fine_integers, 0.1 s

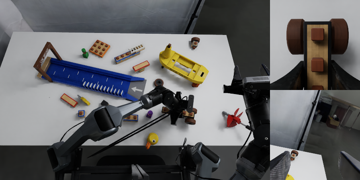R 249 -374 405, 97 -16 -16, -10 -94 32, 65. L 197 -251 60, -13 -56 -82, -96 26 -2, 31. Camera -6 2 851, 38 -2 -92, -1 -100 2
24917,-37375,40539,21669,1868,17973,6476,19688,-25129,6018,15799,-20863,5284,3131

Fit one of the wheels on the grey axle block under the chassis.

24722,-37433,41224,21506,1788,18089,6528,19862,-24837,5417,15971,-20547,5154,0
